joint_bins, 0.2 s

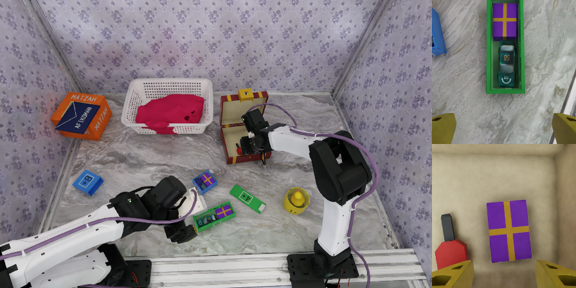R joints 25 113 72 -23 12 14, 422 -145 44, 47 -1 -88, 11 -99 7, 46. L joints -55 58 34 -36 8 14, 130 94 99, 19 -47 -87, -93 -36 0, 73. Camera -122 35 848, 57 -4 -82, -4 -100 2

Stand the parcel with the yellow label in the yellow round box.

127 134 129 132 128 127 127 128 128 128 128 128 128 199
